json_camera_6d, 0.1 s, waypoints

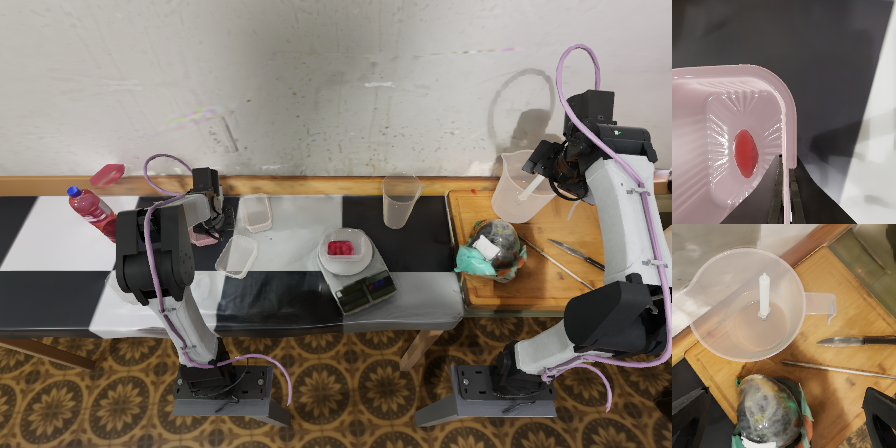R 467 -95 745, 38 8 92, 76 54 -36, 89. L -334 3 1007, -20 18 96, 97 -12 23, 2. Camera 883, -2 -53 -85
{"right": {"position": [0.467, -0.095, 0.745], "rotation": [0.531, -0.835, -0.144, 0.757, 0.543, -0.363], "gripper": 0.089}, "left": {"position": [-0.334, 0.003, 1.007], "rotation": [-0.153, -0.977, 0.150, 0.967, -0.117, 0.226], "gripper": 0.002}}

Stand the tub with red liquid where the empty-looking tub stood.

{"right": {"position": [0.467, -0.094, 0.745], "rotation": [0.531, -0.834, -0.147, 0.755, 0.545, -0.366], "gripper": 0.090}, "left": {"position": [-0.334, -0.008, 0.981], "rotation": [-0.158, -0.976, 0.153, 0.967, -0.122, 0.225], "gripper": 0.000}}
